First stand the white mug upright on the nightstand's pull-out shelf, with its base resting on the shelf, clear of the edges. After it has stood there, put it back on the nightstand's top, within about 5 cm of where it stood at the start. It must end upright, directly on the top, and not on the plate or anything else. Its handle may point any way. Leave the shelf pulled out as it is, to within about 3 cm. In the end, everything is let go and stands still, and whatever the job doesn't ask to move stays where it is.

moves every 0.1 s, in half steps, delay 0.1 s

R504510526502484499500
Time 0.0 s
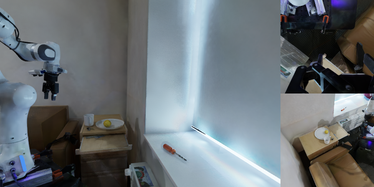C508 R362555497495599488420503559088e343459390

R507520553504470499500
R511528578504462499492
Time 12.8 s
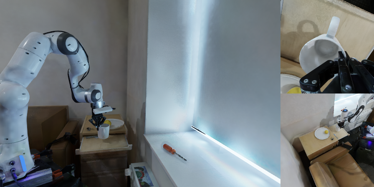C508 R423618546504600503418505443006e396473464

R501514497
R503504501
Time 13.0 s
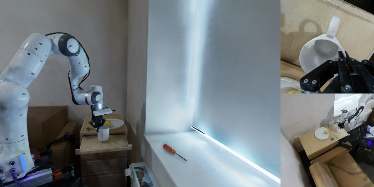C508 R423622545503600503419504442006e397475466

R503500503
R506498504
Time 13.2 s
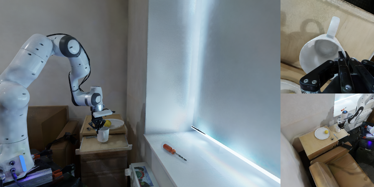C508 R423623545503600503419504442006e397476466

R506498506
R506500506
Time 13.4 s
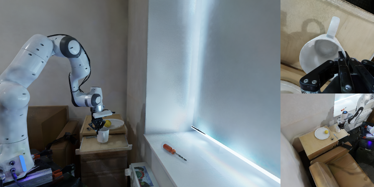C508 R423625545503600503419504441006e398476467

R507498508
R506494506
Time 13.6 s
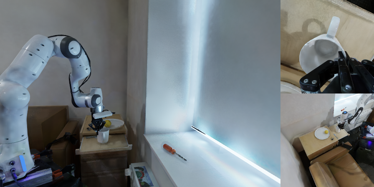C508 R423625545504600503419505441006e398477467

R506494504
R504494505
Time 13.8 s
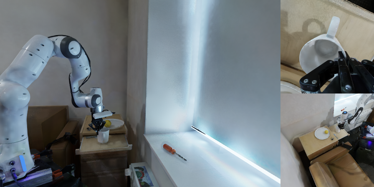C508 R423625545504600503419505441006e398477467

R503494503
R503494503
R503494503
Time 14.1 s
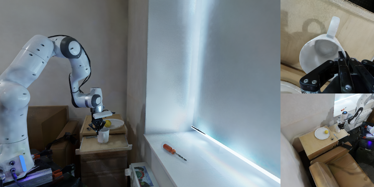C508 R423625545504600503419505441006e398477467

R503494503
R503494501
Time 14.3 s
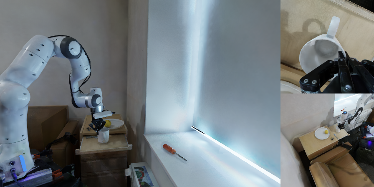C508 R423625546504600503419505441006e398477468

R502494499
R501494497
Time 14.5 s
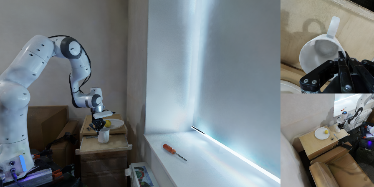C508 R424625546505600503419506441006e398477468

R499494498
R499494498
R499494498
R499494496500500500540
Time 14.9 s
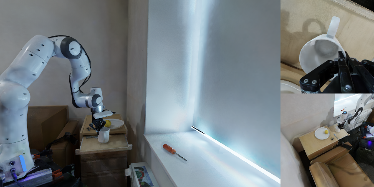C508 R424625546505600503419506441006e398477468

R499494496500500500540
R499496496500500500540
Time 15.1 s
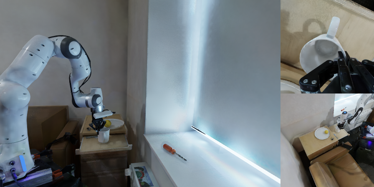C508 R424625546505600504419506441018e397477468

R498498494498500501533
R495502491498500501523
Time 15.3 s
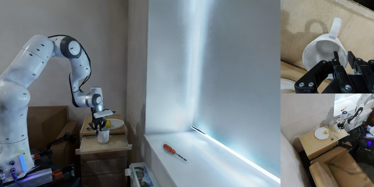C508 R424624547505600504420506441032e397477467

R495504491498500501513
R496504493
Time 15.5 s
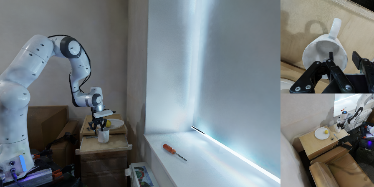C508 R424624546505600503419506441049e397477467

R496504495
R496502495
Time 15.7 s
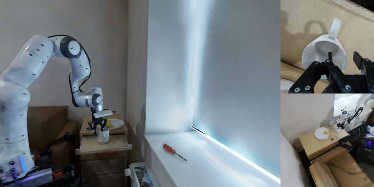C508 R424624546505600503419506441051e397477467

R497502497
hold
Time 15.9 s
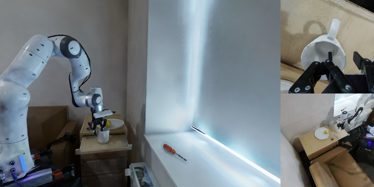C508 R424624546505600503419506441051e397477467

hold
hold
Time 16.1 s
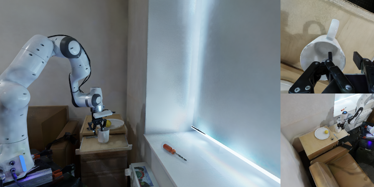C508 R424625545505600503419506441051e397477467

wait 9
R500500500500500500460
R500500500500500500460
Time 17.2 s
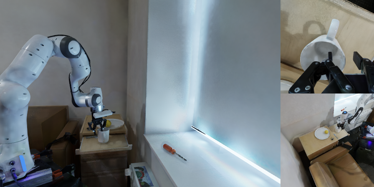C508 R424624545505600503419506441050e397477467

R500500500500500500460
R500500500500500500463
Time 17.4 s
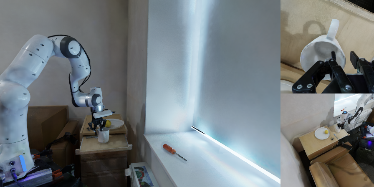C508 R424624545505600503419506441027e397477467

R500500500500500500473
R500500500500500500483
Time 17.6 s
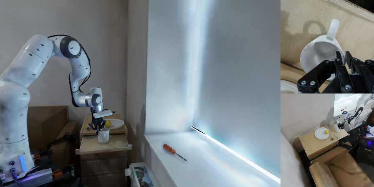C508 R424624546505600503419506441007e397477467

R500500500500500500493
R499504496500500500495
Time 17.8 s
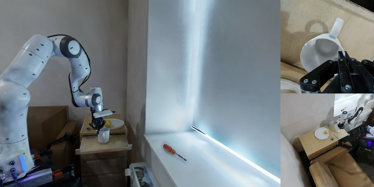C508 R424624546505600503420506441006e397476467

R499504498500500500495
R499504498500500500495
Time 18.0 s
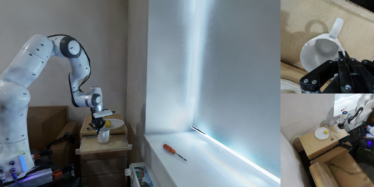C508 R424624546505600503420506441006e397476467

R499504498
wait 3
R499482498
R499460498
R499420498
R501380502
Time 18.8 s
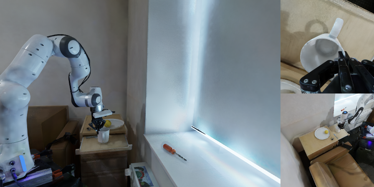C508 R423623545505600503420506441006e397476467

R481364532
R462362559
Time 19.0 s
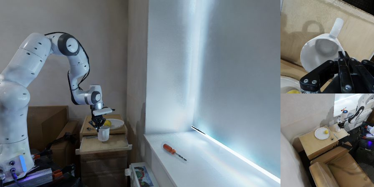C508 R424615546506600503419507442006e394472464

R445400575
R438436588
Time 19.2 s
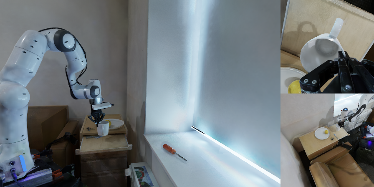C508 R420607550507600503420507441006e391469462

R439466596
R456482578500502506495
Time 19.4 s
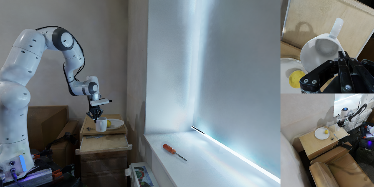C508 R417605554507600503420508440006e389468462

R460490585500502506495
R460492591500502506495
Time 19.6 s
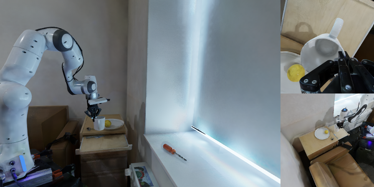C508 R412604559507600503420508440006e388470464

R453492602
R462490588
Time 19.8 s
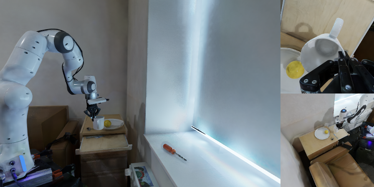C508 R409604564507600503420507441006e388472467

R458488591
R457488594
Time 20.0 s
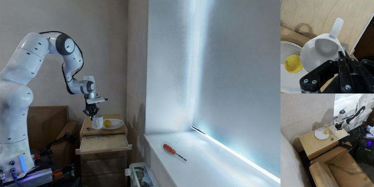C508 R405605569506600503420507441006e387474470

R454488603
R463488588
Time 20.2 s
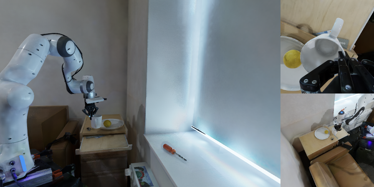C508 R403604572506600503420507441006e387475472

R462490590
R461490593
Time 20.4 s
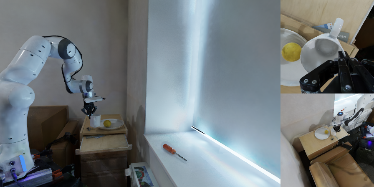C508 R398604578506600503420506441006e386478475

R456488603
R465488587
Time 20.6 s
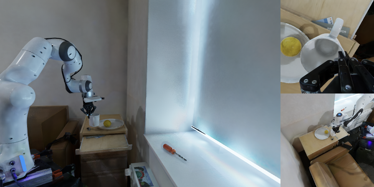C508 R396604582505600503420506441006e385480477

R464490590
R463490594
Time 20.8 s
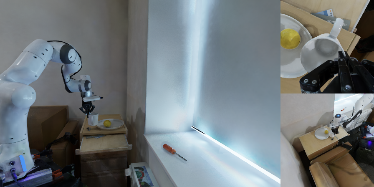C508 R391604588505600503420506441006e384484481

R460490602
R467490586
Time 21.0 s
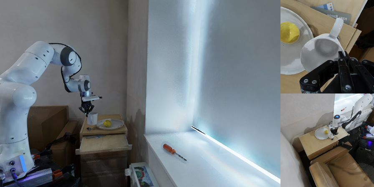C508 R389604592505600503420506441006e383486483

R466496589
R467502591
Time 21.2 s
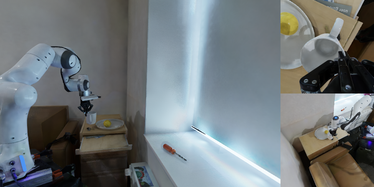C508 R384604598505600503420506441006e381490487

R466504595
R472504583
